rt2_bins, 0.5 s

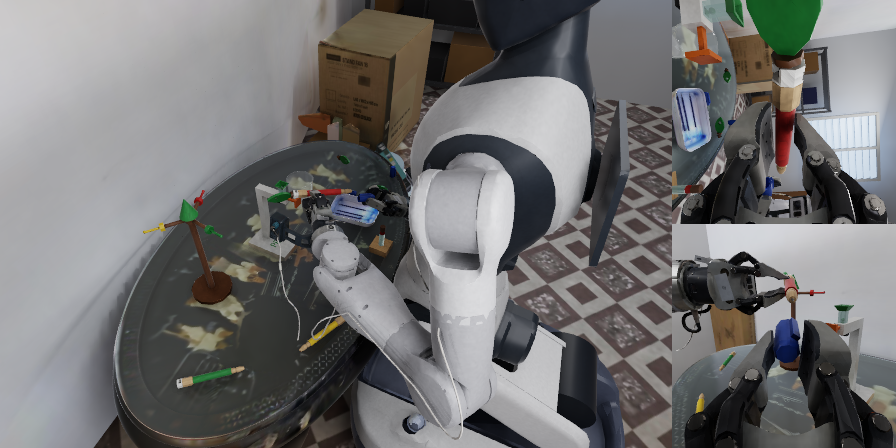R 274 -87 244, 63 62 46, 71 -71 -1, 20. L 376 16 292, 67 -74 0, -8 -7 99, 15. Camera -47 700 958, 34 -64 -69, -89 -47 0

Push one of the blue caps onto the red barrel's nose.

0 134 130 142 128 128 128 255 128 128 128 128 128 128 255
